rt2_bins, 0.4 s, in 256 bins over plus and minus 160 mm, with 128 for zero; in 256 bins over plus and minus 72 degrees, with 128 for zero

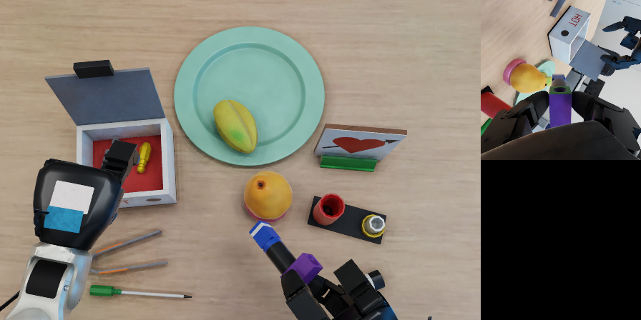R 162 -48 153, 75 56 -35, 1 52 85, 23, tips -7 65 133, -8 96 127, -46 39 61. L 273 167 161, 38 -10 -92, 82 -41 39, 60, tips 7 49 126, 7 119 133, 44 45 57. Camera 145 10 728, 27 1 -96, -1 -100 -2

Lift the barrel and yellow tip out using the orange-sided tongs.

0 128 128 128 128 128 128 249 128 128 128 128 128 128 128 128 128 85 156 63 108 165 167 96 128 128 128 128 128 128 128 128 128
